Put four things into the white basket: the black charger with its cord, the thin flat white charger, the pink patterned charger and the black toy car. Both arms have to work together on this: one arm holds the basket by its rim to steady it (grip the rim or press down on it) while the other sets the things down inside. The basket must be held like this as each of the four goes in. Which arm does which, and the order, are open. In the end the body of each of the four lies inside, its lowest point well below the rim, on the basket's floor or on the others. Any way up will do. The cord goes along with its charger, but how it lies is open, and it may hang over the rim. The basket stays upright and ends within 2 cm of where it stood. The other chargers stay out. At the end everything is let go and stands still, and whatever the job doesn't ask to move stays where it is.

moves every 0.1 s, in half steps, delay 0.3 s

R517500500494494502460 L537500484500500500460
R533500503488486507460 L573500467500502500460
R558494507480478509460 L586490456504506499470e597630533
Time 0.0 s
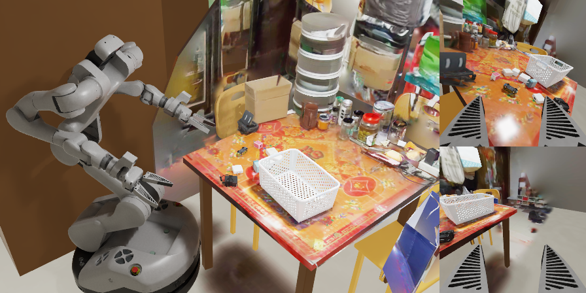C534 R449778574586539467465497406119e305725648 L493778700585542468481468407119e337724737

R575490507474472510468 L581486453506508498495e608618539
R588486506468466512477 L567486444509518501500
R594484506466464512500 L558492444514524503500
R596478507464464513500 L550488445519530506500
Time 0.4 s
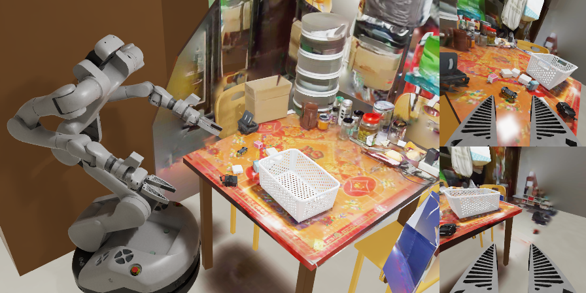C534 R456779574587542472476486404057e307734638 L504780694584544467480469407072e349741740

R596478505464464513500 L545486447520534508500
R595478504464464513500 L540486445522538507500e690528584
R594478500464464513500 L536490446524538506500e700466640
R593476498464464513500 L531506457531542508500e714412665
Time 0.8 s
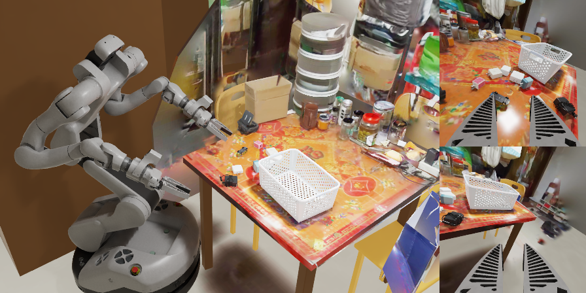C534 R473777576587546484502464407042e319753611 L514781685574553459466478409070e375759745

R595474497462464514500 L530510461536548512500e734382651
R594472495462464514500 L533510469541548513500e739356623
R594466489462466512500 L537508474540548511500e725340586
R595464486464468511500 L542506487539544509500e693338549
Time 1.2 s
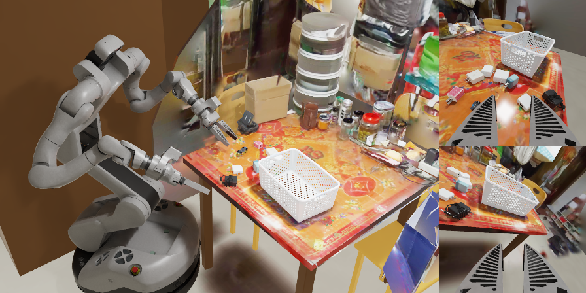C534 R491775578585553496530446422042e341757579 L517781673561560449447483417070e405757759

R597456486463466509500 L544498492534536505500
R600448482463466509500 L533496486527534503500
R603442479462468507500 L530496483523534504500e603376479
R608436482463468505500 L534496489523532504500e597378469
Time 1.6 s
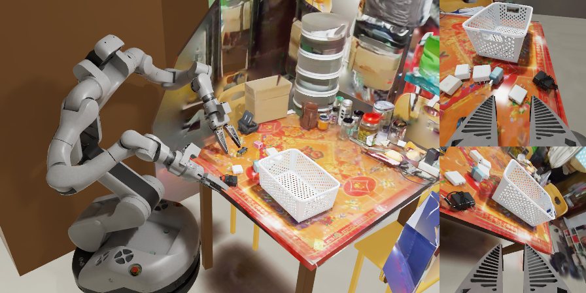C534 R507775581577563504555436447042e366745557 L518787665537578449424494436070e442733773

R607440491466466506500 L545482490522530501500
R604448498469466507500 L545476483521532499500
R603452503467464510500 L535480481520532501500e573418437
R600460506467464510500 L537474480513526500500
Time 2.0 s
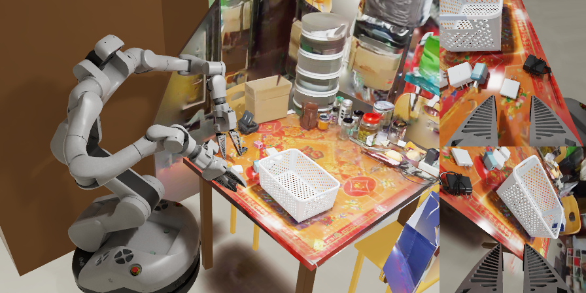C534 R525772580569573505572434479042e390733550 L517793661516589457410496457070e463711767

R599462508467464510500e617422534 L532476478508520499500
R595472510468466512500e612414544 L520486484506512500500
R599460504469466509500 L514490486503506497500
R584472510477472506500 L510494492e508472493
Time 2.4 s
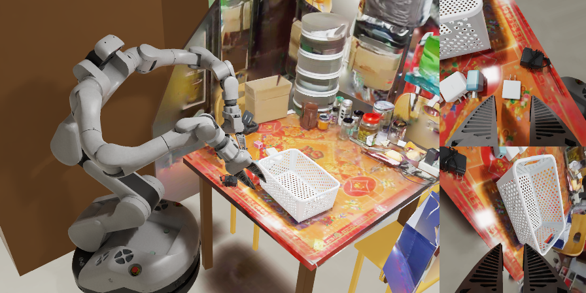C534 R543768580560580504579440513042e413724555 L520795660504594467403496477070e476698757

R568488511481478507500 L506498498e503470497
R546502509487486505500 L516484496
R529502511492492501500e527472533 L509490497
R515502505e510482509
